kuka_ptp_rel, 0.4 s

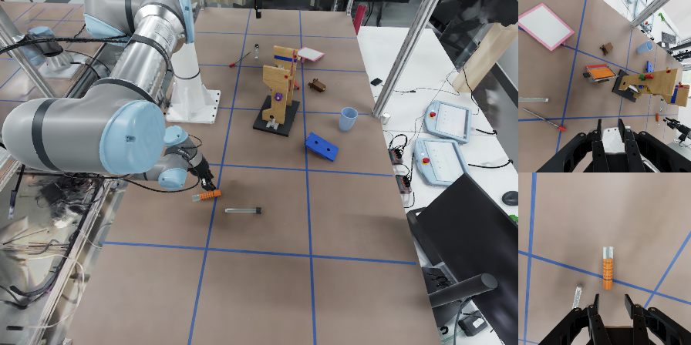R joints -3 -137 120 -24 73 251, 189 -558 92, 25 8 -97, -32 95 -1, 53. L joints -52 -83 -137 -117 -132 -81, 330 323 343, 9 -45 -89, 17 -87 46, 35. Camera 414 -1141 1008, -3 58 -82, 100 6 0

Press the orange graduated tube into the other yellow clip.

R: PTP_REL {A1 0.18, A2 0.02, A3 0.09, A4 -0.04, A5 0.18, A6 -0.37}
R: GRIP(52.6)
L: PTP_REL {A1 -0.16, A2 -0.04, A3 0.01, A4 0.09, A5 -0.14, A6 0.08}
